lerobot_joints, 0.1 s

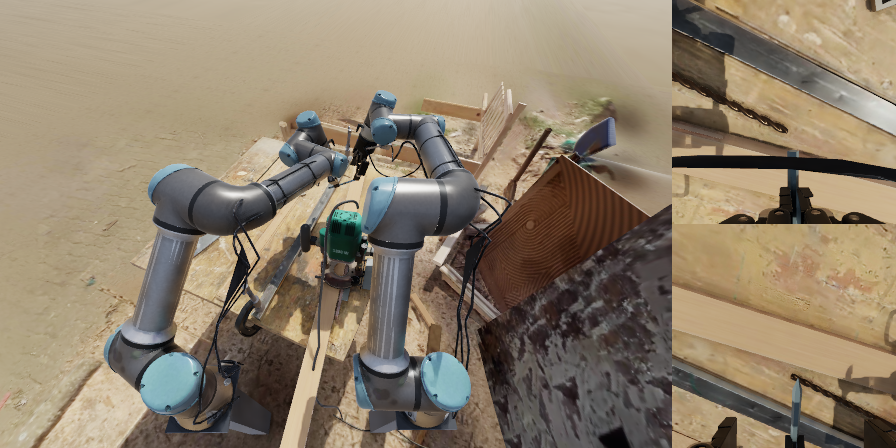R joints 87 -53 61 -96 -75 -97, 742 -137 206, -2 26 -97, -100 -8 0, 87. L joints 59 -46 61 -117 -106 53, 736 -67 150, 3 -34 -94, 100 8 0, 7. Camera -127 -39 923, 64 -2 -77, -1 -100 2
{"right_j1.pos": 87.5, "right_j2.pos": -53.3, "right_j3.pos": 60.9, "right_j4.pos": -95.6, "right_j5.pos": -75.1, "right_j6.pos": -97.4, "right_grip.pos": 99, "left_j1.pos": 59.1, "left_j2.pos": -46.1, "left_j3.pos": 61.3, "left_j4.pos": -117.1, "left_j5.pos": -106.1, "left_j6.pos": 52.8, "left_grip.pos": 8}

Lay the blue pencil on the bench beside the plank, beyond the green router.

{"right_j1.pos": 87.6, "right_j2.pos": -53.2, "right_j3.pos": 60.9, "right_j4.pos": -95.8, "right_j5.pos": -75.0, "right_j6.pos": -97.7, "right_grip.pos": 100, "left_j1.pos": 59.1, "left_j2.pos": -46.1, "left_j3.pos": 61.3, "left_j4.pos": -117.1, "left_j5.pos": -106.1, "left_j6.pos": 52.8, "left_grip.pos": 0}
